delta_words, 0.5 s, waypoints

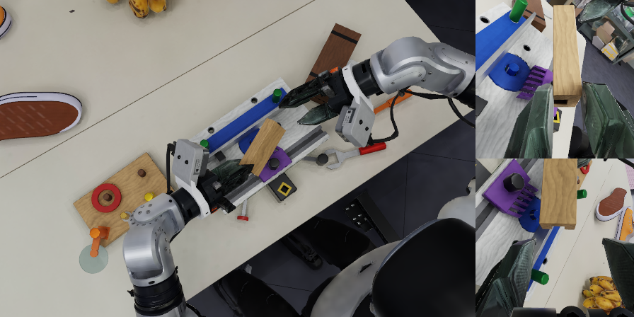R 95 584 225, -78 60 -21, -63 -75 19, 55. L 16 620 147, 76 29 57, 61 -60 -51, 20. Camera 771, 1 97 25, 100 -1 0

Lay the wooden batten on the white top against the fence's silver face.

R down 1 tipaway 0 open 1 L left 3 up 2 away 9 ccw 1 tipright 2 close 20
